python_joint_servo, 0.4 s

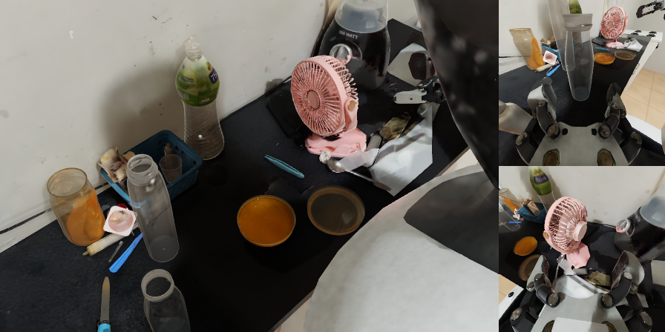R joints -111 -62 147 -118 -17 -43 54, 352 -446 182, 88 37 -28, 37 -93 -4, 120. L joints 125 -72 -103 -118 84 -51 22, 279 182 86, 64 -77 -2, -77 -64 0, 94. Camera 32 237 717, 49 -44 -75, -67 -74 0
right.servo_j([-1.936, -1.078, 2.558, -2.061, -0.298, -0.747, 0.951])
right.gripper.move(0.120)
left.servo_j([2.187, -1.248, -1.800, -2.056, 1.460, -0.891, 0.382])
left.gripper.move(0.094)

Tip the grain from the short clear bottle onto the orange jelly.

left.servo_j([2.058, -1.193, -1.631, -2.043, 1.387, -0.748, 0.253])
left.gripper.move(0.090)
